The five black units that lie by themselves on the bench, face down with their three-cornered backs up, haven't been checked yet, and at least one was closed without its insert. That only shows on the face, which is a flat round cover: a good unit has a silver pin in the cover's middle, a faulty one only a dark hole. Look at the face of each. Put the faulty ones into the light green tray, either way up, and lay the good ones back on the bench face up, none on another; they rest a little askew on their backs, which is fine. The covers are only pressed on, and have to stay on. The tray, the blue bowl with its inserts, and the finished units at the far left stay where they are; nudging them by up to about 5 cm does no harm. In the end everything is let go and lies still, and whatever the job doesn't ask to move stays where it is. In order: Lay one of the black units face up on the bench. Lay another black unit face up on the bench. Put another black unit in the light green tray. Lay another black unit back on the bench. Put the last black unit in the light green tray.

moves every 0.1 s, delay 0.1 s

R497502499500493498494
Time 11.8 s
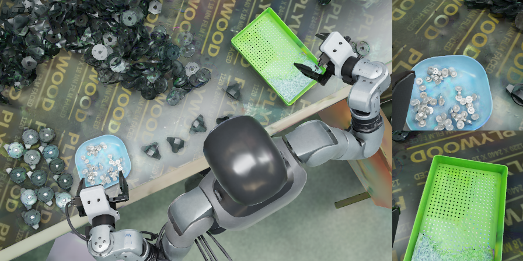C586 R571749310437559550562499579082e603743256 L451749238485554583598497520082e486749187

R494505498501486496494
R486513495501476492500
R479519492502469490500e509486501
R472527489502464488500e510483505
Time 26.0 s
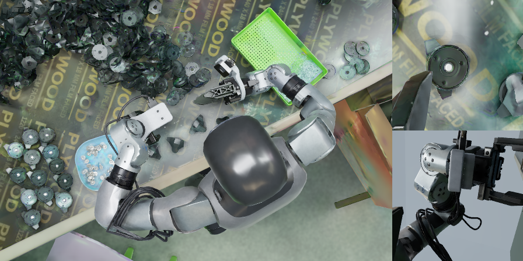C586 R508760282409471471470595498078e580755276 L480782267531594513542499409059e459738217

L532504474499543495500
L529510476499540496500
L525514478500536497500e499499503
L519518483499528498500e500501506
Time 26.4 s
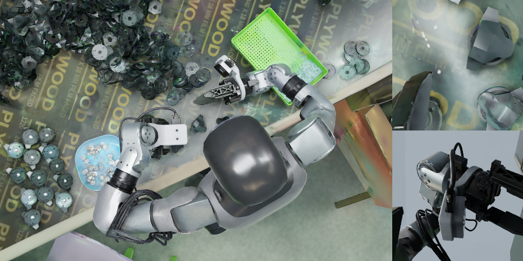C586 R508760282409471471470595498078e580755276 L490784259538593497495499400059e459737216

L516519487499522498500
L509515492499512498500
L505507495499505499500
L502503497
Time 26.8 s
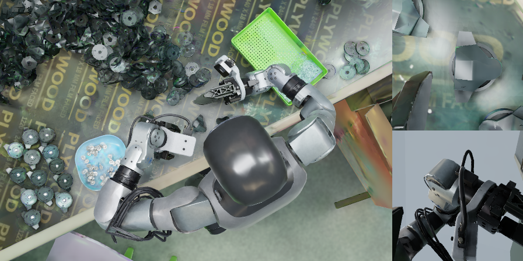C586 R508760282409471471470595498078e580755276 L493789256537592490476499403059e459738217

L503501497
L503501498
L503501498
L503501498
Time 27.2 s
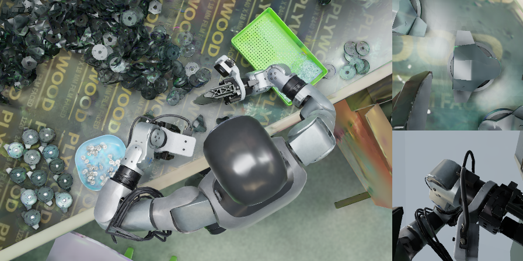C586 R508760282409471471470595498078e580755276 L493789256537592490476499403059e459738217

L502500498
L502500499
hold
hold
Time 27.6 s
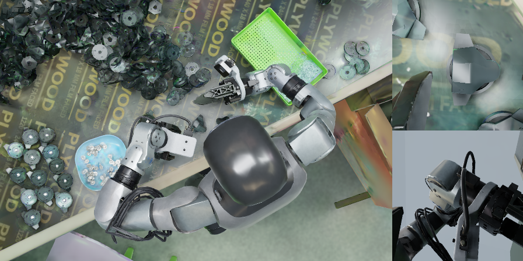C586 R508760282409471471470595498078e580755276 L494789256537592489476498403059e459738217

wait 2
L499507500
L498514500500501500500
L497519500
L496519501
L498516500
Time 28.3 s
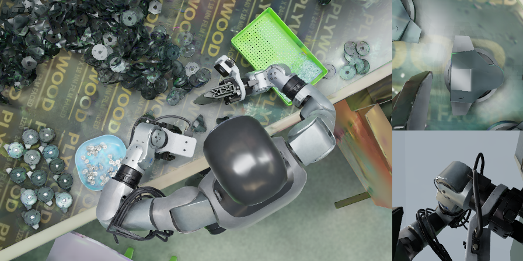C586 R508760282409471471470595498078e580755276 L494794256538592489476498403059e460740218

L499512500
L499508499
L499506500
L499504500
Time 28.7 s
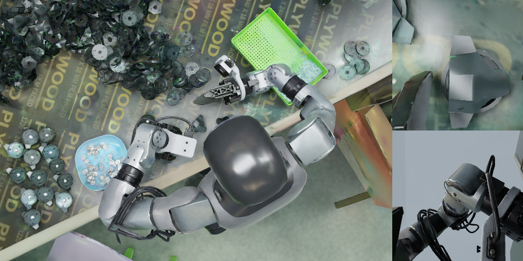C586 R508760282409471471470595498078e580755276 L494797256538592489476498403059e461741218

L499502500
L499501500500501500474e498496503
L499501500500501500474e498495503
L499501500500500500485
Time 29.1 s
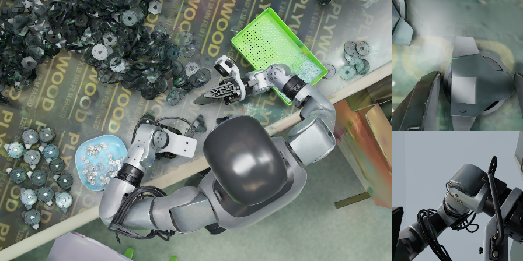C586 R508760282409471471470595498078e580755276 L494798256537592489474499403046e461741218

L500501498499499499488
L500500499499500500488
L500500499499500500488
L500487500
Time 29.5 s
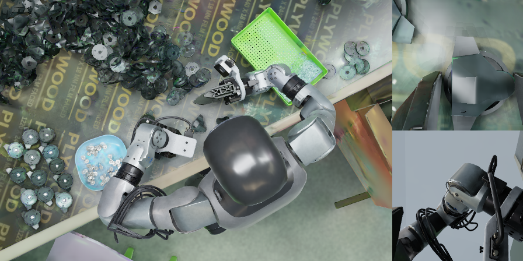C586 R508760282409471471470595498078e580755276 L494798256537592489474499403046e460740219

L500474502
L504458510505494489490
L506450518510487478490
L508450522514483470490
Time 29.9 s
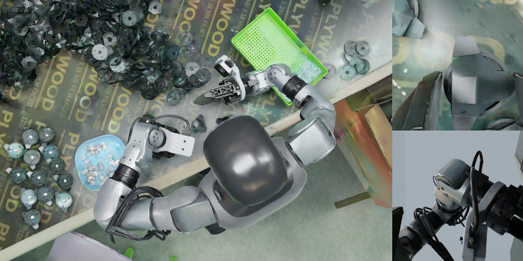C586 R508760282409471471470595498078e580755276 L493787257547588493483502402046e459736216

L510452527516481467490
R499500500 L508457528517480467490
R499500499499500501500 L507459529517480467490
R497500499499499502500 L506462528517479467490
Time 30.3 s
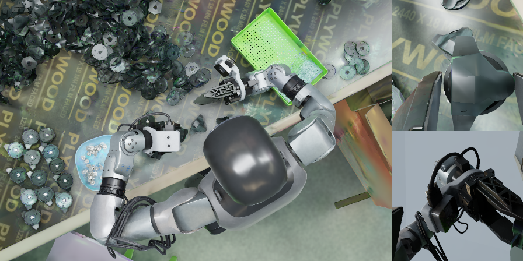C586 R508760282409471471470595497078e580755276 L497774264575562521512519402046e459733209

R494499498498499503500 L505464528517479467490
R494500498 L506466528516479467490e512524490
R496500498499500502500 L505467528516479468490e515530492
R498500499 L504471526515480471490
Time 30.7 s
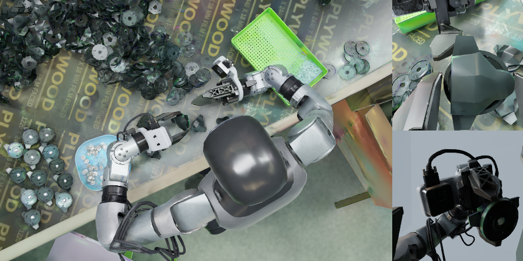C586 R507760281410467471467594495078e579755276 L500764272584523549545521413046e463739206

L503476523514482474490
L505482518511486480490
L505488514509489484490
L504493507505494492490
